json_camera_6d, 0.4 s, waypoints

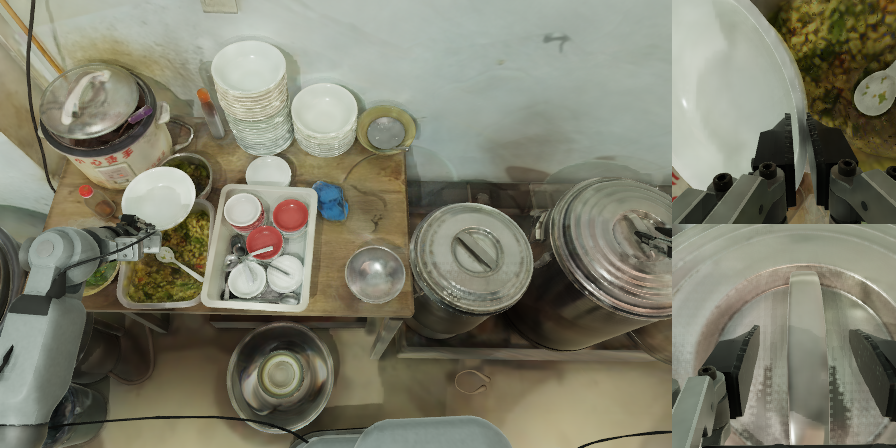R 764 19 1070, -17 -32 93, 97 -23 10, 54. L -422 11 1002, 3 -15 99, -5 99 15, 7. Camera 1095, 0 -42 -91
{"right": {"position": [0.764, 0.019, 1.070], "rotation": [-0.179, -0.921, -0.346, 0.968, -0.227, 0.102], "gripper": 0.054}, "left": {"position": [-0.422, 0.011, 1.002], "rotation": [0.998, 0.058, -0.022, -0.054, 0.988, 0.147], "gripper": 0.007}}

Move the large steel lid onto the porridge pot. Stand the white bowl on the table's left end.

{"right": {"position": [0.715, 0.015, 1.053], "rotation": [-0.230, -0.906, -0.355, 0.946, -0.294, 0.137], "gripper": 0.055}, "left": {"position": [-0.490, 0.016, 1.003], "rotation": [0.999, -0.042, 0.019, 0.039, 0.989, 0.143], "gripper": 0.000}}
